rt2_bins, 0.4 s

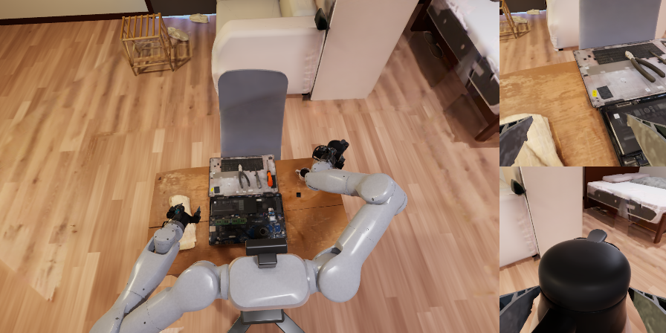R 571 -384 227, 73 -55 -41, -61 -80 0, 75. L 358 309 165, 80 -19 -57, -23 -97 0, 83. Camera -90 40 1285, 50 -1 -87, -6 -100 -2

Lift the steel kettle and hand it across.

0 122 132 126 128 128 128 146 128 128 128 128 128 128 0
